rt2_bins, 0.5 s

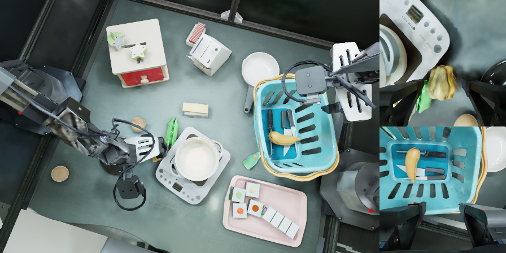R 156 -256 193, 8 4 -100, 93 35 9, 46. L -61 104 35, 13 -39 -91, -36 84 -41, 62. Camera -119 -10 719, 22 6 -97, 27 -96 1

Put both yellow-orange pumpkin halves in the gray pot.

0 128 128 128 128 128 128 68 128 128 128 128 128 128 0
